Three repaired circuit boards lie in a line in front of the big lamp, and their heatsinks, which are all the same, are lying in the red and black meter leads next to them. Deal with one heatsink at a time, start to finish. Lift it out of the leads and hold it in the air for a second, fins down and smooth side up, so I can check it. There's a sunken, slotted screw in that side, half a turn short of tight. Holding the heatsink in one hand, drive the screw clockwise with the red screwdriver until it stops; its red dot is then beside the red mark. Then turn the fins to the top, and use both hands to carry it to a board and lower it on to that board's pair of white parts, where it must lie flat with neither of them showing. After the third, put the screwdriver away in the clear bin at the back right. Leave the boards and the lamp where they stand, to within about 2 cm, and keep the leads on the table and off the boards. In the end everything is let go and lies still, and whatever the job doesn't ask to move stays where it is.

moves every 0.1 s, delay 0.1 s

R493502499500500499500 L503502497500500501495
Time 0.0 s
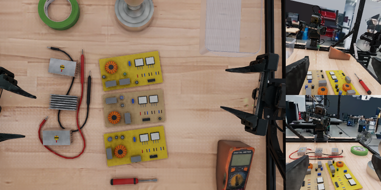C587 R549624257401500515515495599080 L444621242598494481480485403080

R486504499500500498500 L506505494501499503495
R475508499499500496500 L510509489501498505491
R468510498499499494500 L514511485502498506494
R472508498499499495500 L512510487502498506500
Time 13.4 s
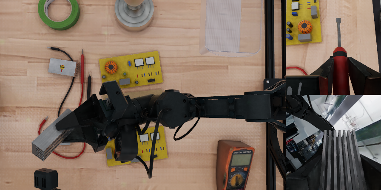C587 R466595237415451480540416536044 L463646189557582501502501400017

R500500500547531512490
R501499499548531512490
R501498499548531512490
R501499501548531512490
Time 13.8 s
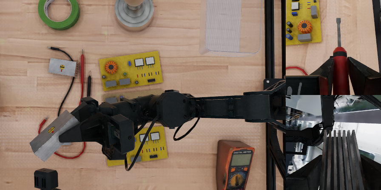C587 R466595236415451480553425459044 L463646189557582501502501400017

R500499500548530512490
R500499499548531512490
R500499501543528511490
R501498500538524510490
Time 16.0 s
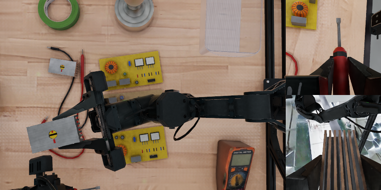C587 R466595236415451480524499403044 L458646192552582477514465407017

L492499504482495502490
L492499504482495502490
L492500504482495502490
R503504499500500497490 L491499504482495503490
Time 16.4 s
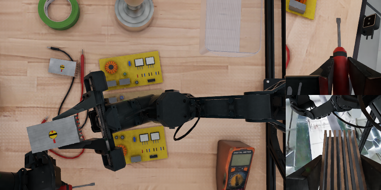C587 R466595236415451480524499403044 L455646194553576462522444420017

R505509498499500494490 L491500504482495503490
R510516497498500489490 L492499504482495503490
R514521496497500484490 L492499505482495502490
R517526495497500481490 L492499504482495502490
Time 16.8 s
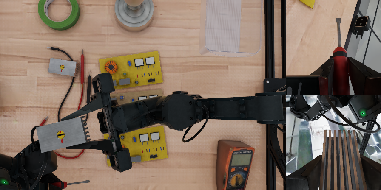C587 R470600235409463481523494403044 L451646196553567448530427438017

R518527496497501480490 L492499504482495502490
R519527495497501480490 L496495510482495503490
R518528496497501480490 L499491515482496503490
R517526495497500481490 L504487523484496502490
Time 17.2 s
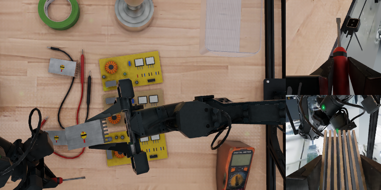C587 R478611233402489483518485403044 L450644200555554437538416461017

R516524495498500483490 L508483527485496501490
R512518497498500487490 L509484523489497501490
R512517497498500488490 L509485523490498501490
R513518496498500487490 L510482527489497501490
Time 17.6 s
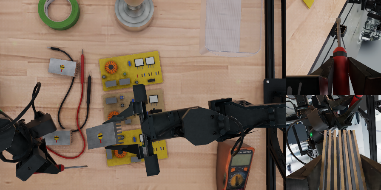C587 R484618232402508483515479403044 L453638210558544431541412478017

R513518497498501487490 L510483527489497502490
R513518497498501486490 L510482527489497502490
R513519498498501486490 L511482528488497502490
R513518497498500487490 L511483527489497501490
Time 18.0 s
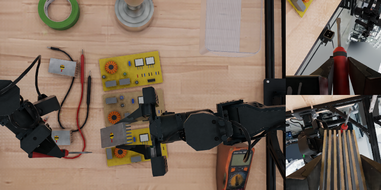C587 R490626231405527484508474404044 L458631222561534428544410495017

R512517496498500487490 L511483526489498501490
R512516497498500488490 L510485524489498502490
R510514498499500490490 L509487521490498502490
R507509497499500494490 L507490514493498501490
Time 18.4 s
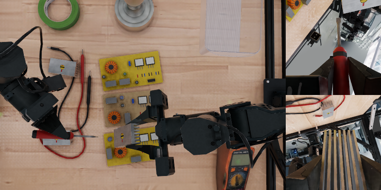C587 R495632230410541484504471404044 L462625231563524426546412510017

R504506498499501495490 L509494510493498501490
R503505499499500496490 L510497508493498501490
R503504500499500497490 L510498507493498501490
R502503500 L508498506494499501490
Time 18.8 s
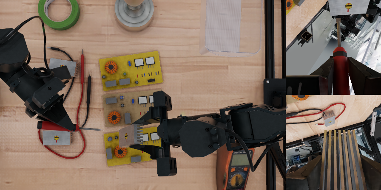C587 R497634229413546484502470405044 L466623235565518426547414520017

R502502499500500498490 L506498505496499500490
R502502499 L504499503
L503500501498499500490
L504501500497499501490
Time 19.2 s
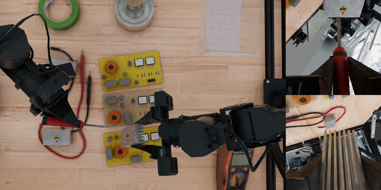C587 R497634229413548484501470405044 L468623236566515426546415523017

L504501499497499501490
L505502499497500501490
L505502500
L503501500
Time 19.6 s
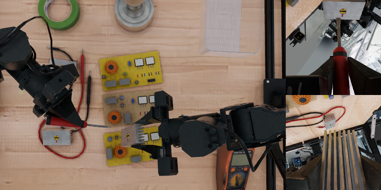C587 R497635229414548484501470405044 L470624236566513426548417528017

hold
hold
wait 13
L504500498
L509500495
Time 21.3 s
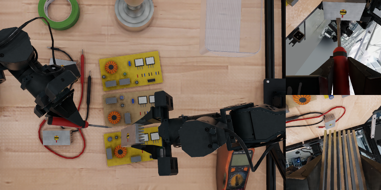C587 R497635229413547484501470405044 L470624236566513426548416527017

L513498493500499499490
L514499492
L513499493501500499490
L509499496
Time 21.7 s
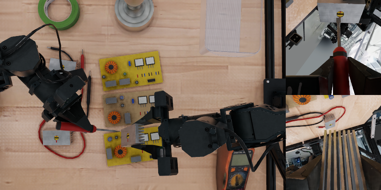C587 R497635229413547484501470405044 L476624232566513426547416527017

L507500497
L507501498
L506501498
L505501498
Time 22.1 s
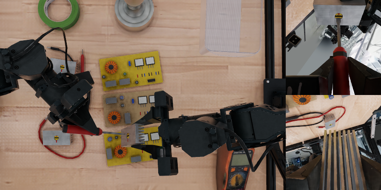C587 R497635229413547484501470405044 L478624232566513426546415526017

L505501498
L505501499
L505501500
L503501500
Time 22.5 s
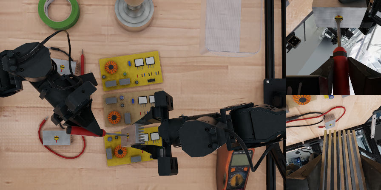C587 R498635229413548484501470405044 L480625231566513426547415526017

hold
hold
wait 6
L500500500505502499490
L500500500509504499490
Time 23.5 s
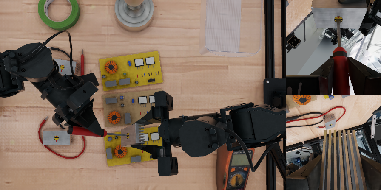C587 R498635229414548484501470405044 L480625231566514426547415525017

L500499500515507498490
L500500501517508498490
L500499500519508496490
L500500500519509497490
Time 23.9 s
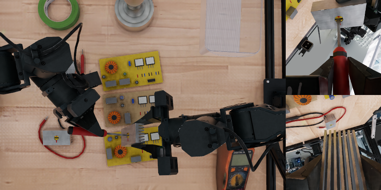C587 R498635229413548484501470405044 L480625231558529424545411500017

L500500500519509498490
L500500500518509497490
L500499500518509497490
L500499501519509497490
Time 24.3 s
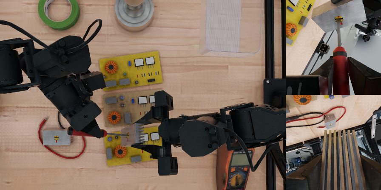C587 R498635229413548484501470405044 L480625231549547427541413472017

L500500501519509497490
L500500500518509497490
L501500501518508497490
L500500500519508498490
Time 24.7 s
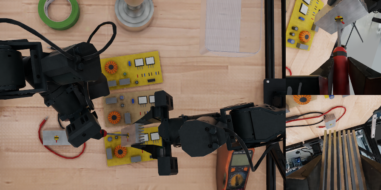C587 R497634229413547484501470405044 L480626231543563435532422446017

L501499501519509497490
L501499501519509497490
L500500501518509497490
L500499501518509497490
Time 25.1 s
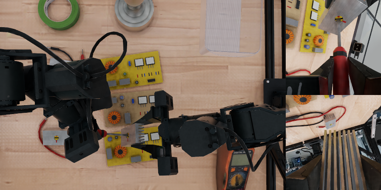C587 R497634229413547484501470405044 L479626231537577448522438424017

L500500501519509497490
L501498501519509497490
L501499500518509498490
L501499501518509498490
